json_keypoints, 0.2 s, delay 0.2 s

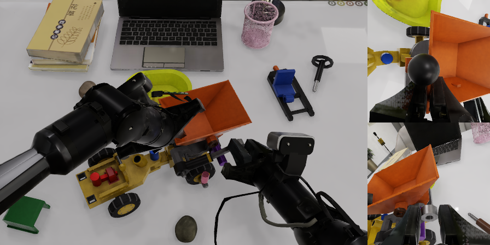R 350 -150 139, 86 40 -32, 24 -86 -44, 20. L 364 -25 161, 40 -34 -85, 29 -83 47, 3. Camera 6 -37 726, 56 -1 -83, -1 -100 0
{"right": {"points": [246.9, -197.5, 177.0, 345.6, -132.7, 147.9, 355.0, -166.9, 130.4]}, "left": {"points": [315.8, 16.3, 262.6, 367.0, -34.4, 166.0, 360.5, -15.3, 155.2]}}

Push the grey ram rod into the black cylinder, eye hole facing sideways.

{"right": {"points": [246.6, -200.1, 178.6, 349.4, -146.1, 146.6, 353.7, -163.5, 137.6]}, "left": {"points": [315.6, 15.8, 262.5, 366.4, -34.2, 165.4, 360.6, -17.2, 155.7]}}
